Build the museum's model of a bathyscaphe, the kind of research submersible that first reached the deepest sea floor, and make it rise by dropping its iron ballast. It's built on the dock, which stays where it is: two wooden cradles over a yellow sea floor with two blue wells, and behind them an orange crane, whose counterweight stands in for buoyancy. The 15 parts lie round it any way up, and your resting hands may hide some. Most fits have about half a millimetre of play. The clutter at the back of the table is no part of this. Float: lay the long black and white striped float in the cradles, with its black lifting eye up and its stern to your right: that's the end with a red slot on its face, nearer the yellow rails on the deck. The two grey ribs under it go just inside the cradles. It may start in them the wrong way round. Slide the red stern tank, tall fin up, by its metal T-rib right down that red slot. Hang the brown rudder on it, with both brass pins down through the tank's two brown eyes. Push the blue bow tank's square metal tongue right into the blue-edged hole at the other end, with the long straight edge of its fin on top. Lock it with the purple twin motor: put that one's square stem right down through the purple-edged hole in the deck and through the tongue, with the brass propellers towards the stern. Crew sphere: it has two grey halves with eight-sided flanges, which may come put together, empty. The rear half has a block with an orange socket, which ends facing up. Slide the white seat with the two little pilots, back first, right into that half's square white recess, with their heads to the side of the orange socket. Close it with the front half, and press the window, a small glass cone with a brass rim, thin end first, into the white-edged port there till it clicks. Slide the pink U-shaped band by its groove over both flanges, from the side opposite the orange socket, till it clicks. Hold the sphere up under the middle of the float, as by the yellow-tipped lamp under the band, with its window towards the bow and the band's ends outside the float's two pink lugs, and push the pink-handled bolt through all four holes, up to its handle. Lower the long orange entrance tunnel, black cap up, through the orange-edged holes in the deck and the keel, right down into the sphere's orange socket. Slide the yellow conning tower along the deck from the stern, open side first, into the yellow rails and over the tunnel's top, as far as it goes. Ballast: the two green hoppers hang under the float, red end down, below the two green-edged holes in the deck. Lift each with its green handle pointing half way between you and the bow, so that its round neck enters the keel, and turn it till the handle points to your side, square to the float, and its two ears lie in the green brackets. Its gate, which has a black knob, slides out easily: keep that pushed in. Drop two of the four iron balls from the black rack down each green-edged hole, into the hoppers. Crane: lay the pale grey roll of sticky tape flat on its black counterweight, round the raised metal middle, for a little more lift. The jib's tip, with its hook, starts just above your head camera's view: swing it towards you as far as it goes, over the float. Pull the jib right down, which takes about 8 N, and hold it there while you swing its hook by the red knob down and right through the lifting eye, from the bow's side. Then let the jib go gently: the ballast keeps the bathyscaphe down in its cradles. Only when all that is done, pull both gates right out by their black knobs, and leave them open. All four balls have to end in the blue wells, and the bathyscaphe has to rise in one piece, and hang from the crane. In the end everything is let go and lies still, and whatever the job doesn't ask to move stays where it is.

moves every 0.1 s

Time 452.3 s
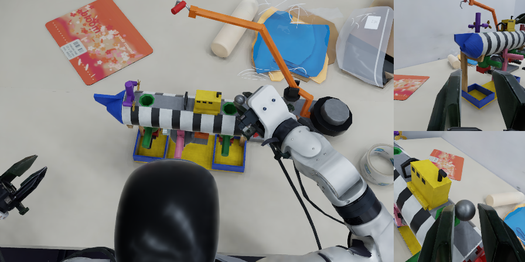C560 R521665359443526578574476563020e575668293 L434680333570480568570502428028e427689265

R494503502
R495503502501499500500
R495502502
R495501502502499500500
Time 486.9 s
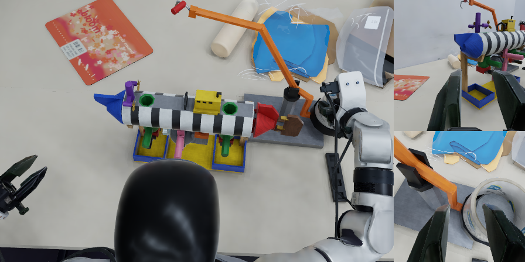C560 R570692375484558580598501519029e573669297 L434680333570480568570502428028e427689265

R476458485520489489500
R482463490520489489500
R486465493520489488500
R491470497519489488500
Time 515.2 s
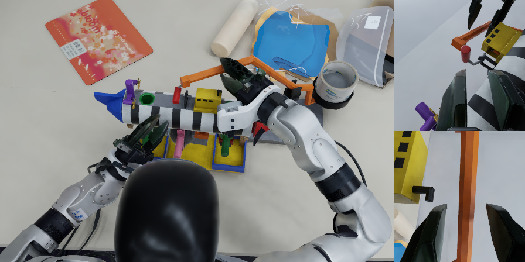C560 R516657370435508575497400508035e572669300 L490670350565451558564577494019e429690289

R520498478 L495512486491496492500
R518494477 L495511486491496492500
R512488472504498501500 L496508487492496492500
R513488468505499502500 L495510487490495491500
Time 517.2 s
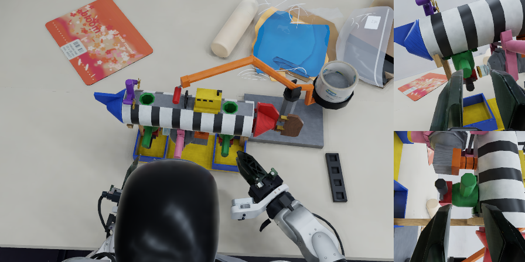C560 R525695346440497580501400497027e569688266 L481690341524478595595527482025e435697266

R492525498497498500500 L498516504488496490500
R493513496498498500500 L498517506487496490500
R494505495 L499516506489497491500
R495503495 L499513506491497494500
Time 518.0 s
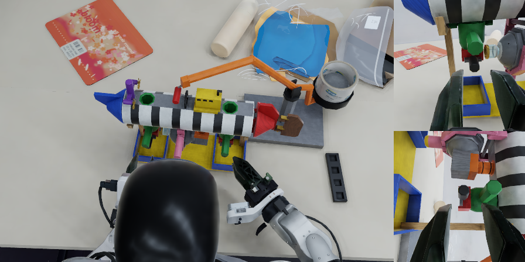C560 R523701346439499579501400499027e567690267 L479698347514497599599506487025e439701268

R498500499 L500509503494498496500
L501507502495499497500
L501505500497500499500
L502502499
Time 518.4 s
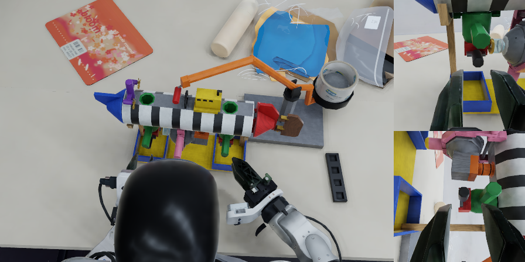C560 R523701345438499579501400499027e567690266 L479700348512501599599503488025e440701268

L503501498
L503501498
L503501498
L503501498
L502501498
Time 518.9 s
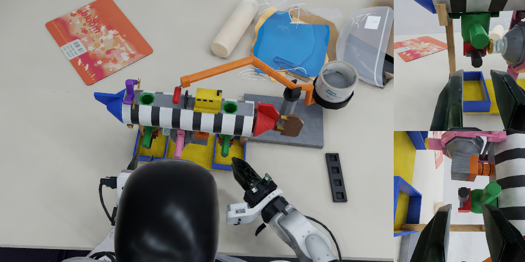C560 R522701345438499579501400499027e567690267 L479700348512501599599502488025e440701268

L501501498
hold
hold
hold
R496500504 L501499506
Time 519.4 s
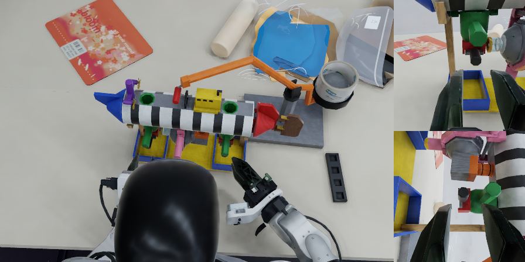C560 R522701346438498579502400499027e567690267 L479700348512501599599503488025e441701268

R493500509 L501499512501500499500
R492502511 L501501515
R493504510499500499500 L499504514500500500500
R494503507 L499503511
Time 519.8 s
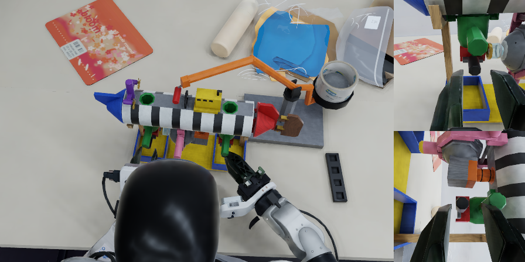C560 R519701349437497578502400498027e566692270 L481699351513500599599502487025e442702271

R497503504 L498502508
R498502504 L499500507
R497502506500500499500 L499499509501500500500
R496501507 L499500510
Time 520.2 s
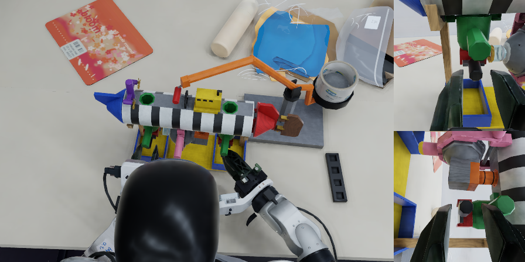C560 R517701351437498578502400499027e565693272 L481700354514499599599502486025e442703274

R495502507 L498501510
R497501504 L498500507
R499501502 L498500504
L498500502
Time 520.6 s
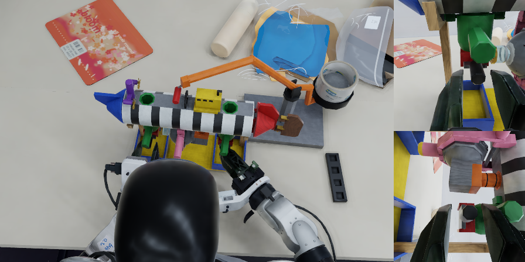C560 R516701352437498578501400499027e564694274 L481700356514499599599503486025e443703275

L499499502
L499499502
L498499502
L498500502
L499500502
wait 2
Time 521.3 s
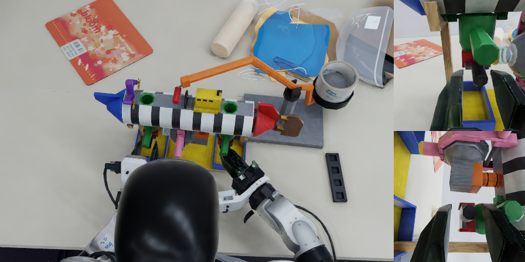C560 R517701352437499578501400499027e564694274 L481700356514499599599502486025e443703275

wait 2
R500500500501500499495 L500500500501500500495
R500500500501500499495 L500499500501500500495
R500500500500500500494 L500499500500501500494
R500499500500500500494 L500500499500501500494
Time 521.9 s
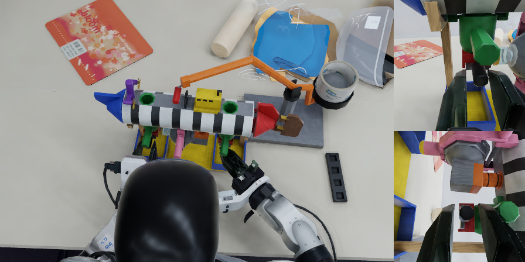C560 R517702352437499578500400498021e564694274 L480700356514499599599502486019e443703275

R500500500500500500494 L500500499500500500494
R500499500500500501494 L500500500500500500494
R500500500500500500494 L500500500500500500494
R500500500500500500495 L500500499500500500495
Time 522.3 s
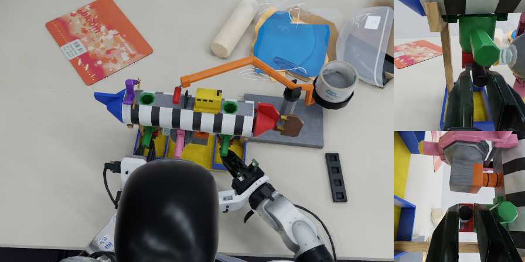C560 R517701352437499578500400498012e564694274 L481700356514499599599502486012e443703275

R500500500500500500495 L500500499500500500495
R500500500500500500495 L500500500500500500495
R500500500500500500495 L500500500500500500507
R500500500500500500507
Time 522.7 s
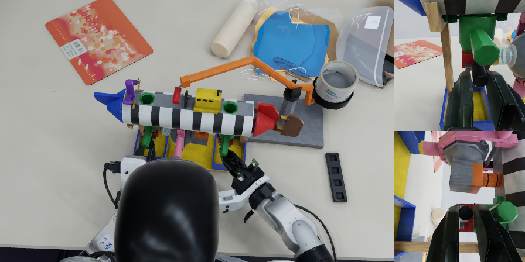C560 R517701352437499578500400498012e564694274 L481700356514499599599502486012e443703275

R500500498 L500500498
R500500497 L500500497
R500500495 L500500495
R499499493 L499499494
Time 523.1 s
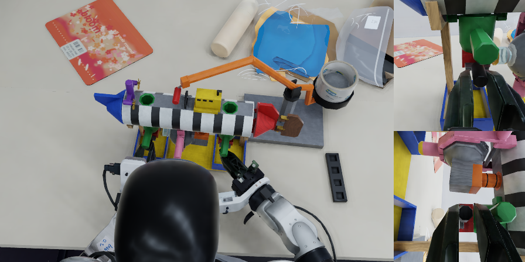C560 R516701351437499578501400499012e564694273 L480700355514499599599502486012e442703274

R499499492 L499499492
R499499492 L499498492
R499499492 L500498492
R500499492 L500498492
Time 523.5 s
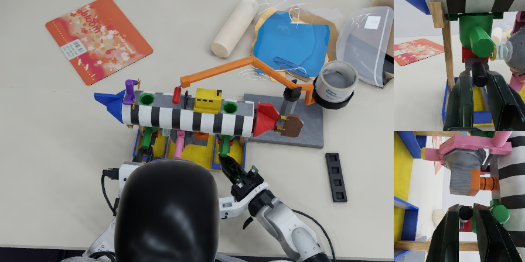C560 R516701348437499578501400499012e564693270 L480700352514499599599502486012e442702272

R500499494 L500498494
R500499495 L500498494
R500498494 L500498494
R500498494 L500498494
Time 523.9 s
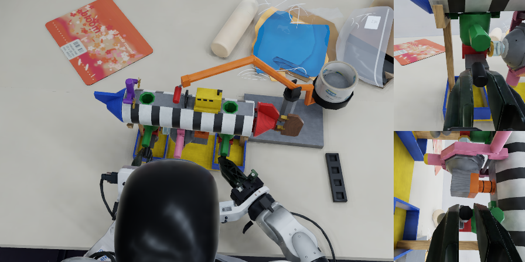C560 R516701346437499578501400499012e565693269 L480699351514499599599502486012e441702270

R500499495 L500499495
R500500496 L500500496
R500500496 L500500496
R500500498 L500500498
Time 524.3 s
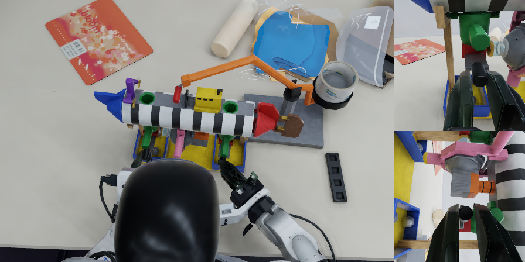C560 R516701345437499578501400499012e565693267 L480699349514499599599502486012e441702269

hold
hold
hold
hold
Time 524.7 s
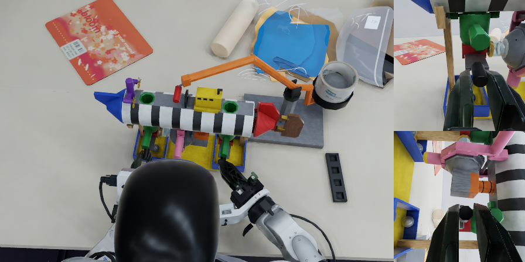C560 R516701345437499578500400498012e565693267 L480699349514499599599502486012e440701269

hold
hold
hold
hold
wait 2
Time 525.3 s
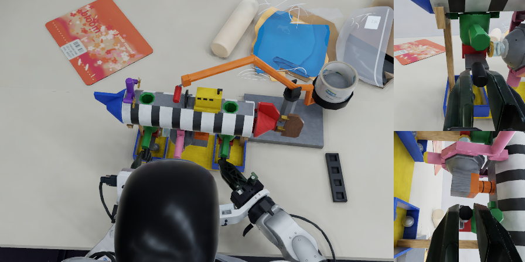C560 R516701345437499578500400498012e565693267 L480699349514499599599502486012e440701269

R500500500500500500522 L500500499500500500490
R500500500500500500522 L500500500
R500501500500500500513
hold
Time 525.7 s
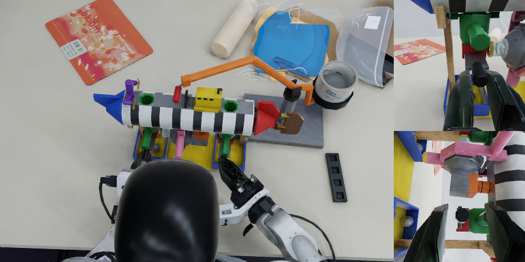C560 R516700345437498578500400498033e565693267 L480699349514499599599502486012e440701269

hold
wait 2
R501501498 L500500499500500500523
R501500497 L500501497500500500523
R503500492 L499501492500500500516
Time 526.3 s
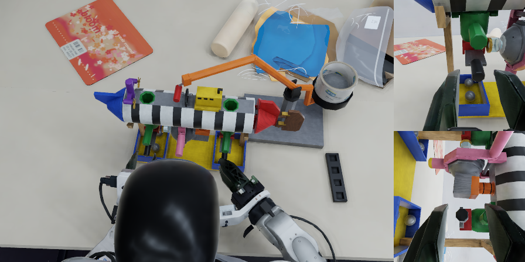C560 R516701344438499578500400499033e565693266 L480699349514499599599502486032e440701269

R504498490 L499500488
R504498492 L499498490
R503497493 L500497491
R503497493 L499499492
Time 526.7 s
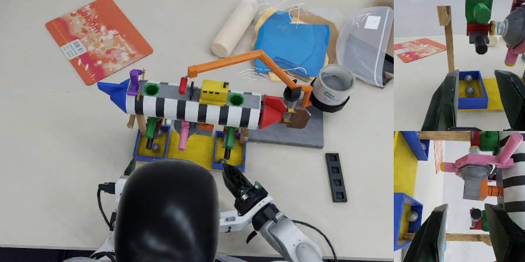C560 R518701342438499578500400499033e565691264 L479699345514499599599502486033e439700266

R502498492 L499499491
R502497492 L499499491
R502498493 L500499492
R502498494 L500499493
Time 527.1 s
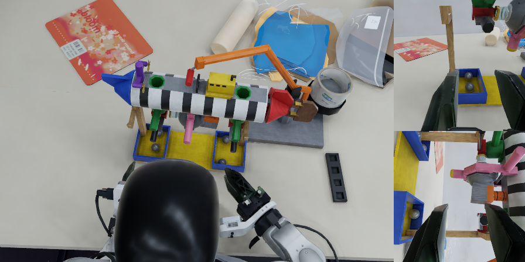C560 R519701339438499578500400499033e566689261 L479699342514499599599502486033e439699263

R501498496 L500499495
R500499498 L500499497
hold
hold
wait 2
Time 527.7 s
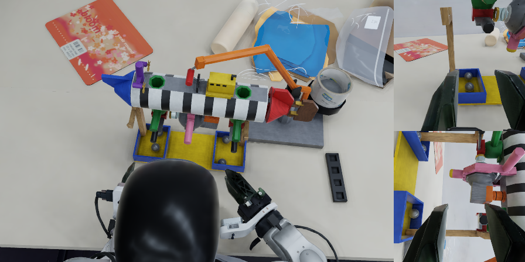C560 R519701338438498578500400498033e566689260 L478699342514498599599502486033e438699263

hold
hold
hold
hold
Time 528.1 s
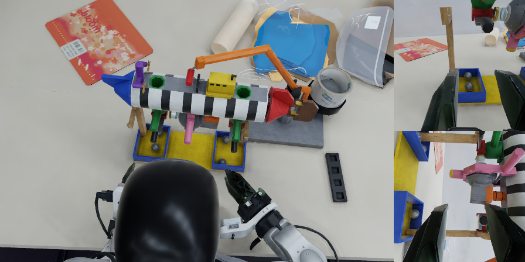C560 R519701338438499578500400498033e566689260 L479699342514498599599502486033e438699263

hold
hold
hold
hold
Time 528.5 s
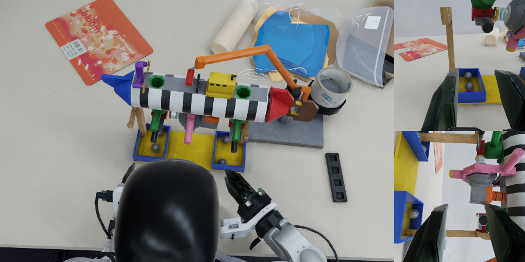C560 R519701338438498578500400498033e566689260 L479699341514498599599502486033e438699262

hold
hold
hold
hold
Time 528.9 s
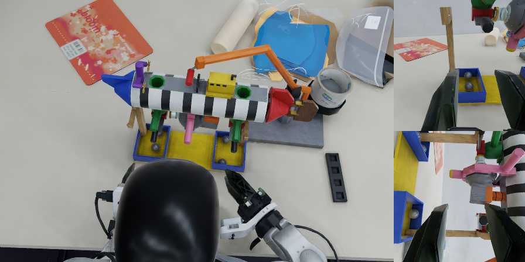C560 R519701338438498578500400498033e566689260 L479699341514498599599502486033e438699262

hold
hold
hold
hold
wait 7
done
